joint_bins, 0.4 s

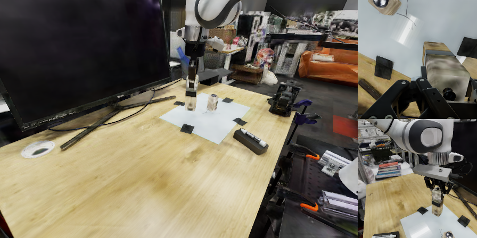R joints -10 20 10 -108 -6 128 -23, 627 -16 165, -1 -3 -100, -41 91 -2, 46. Camera 281 606 416, 46 -72 -52, -82 -57 5

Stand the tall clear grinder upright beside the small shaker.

119 127 123 118 130 137 115 15
